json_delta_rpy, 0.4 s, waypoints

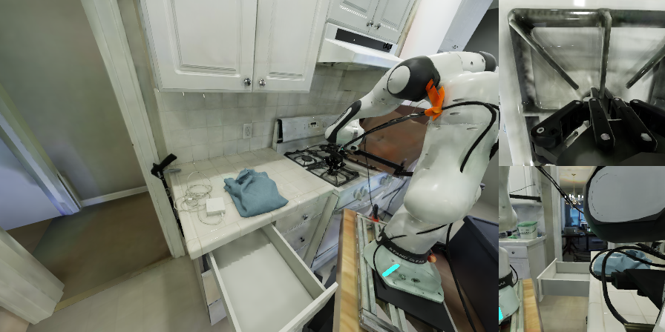R 248 -465 16, 0 1 -100, 88 -47 -1, 9. Camera 317 564 527, 40 -77 -50, -87 -49 6

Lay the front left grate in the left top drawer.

{"arm": {"position": {"x": 0.4, "y": 0.4, "z": 62.9}, "rotation": {"roll": -0.2, "pitch": 0.0, "yaw": -0.3}, "grip": 0.00}}
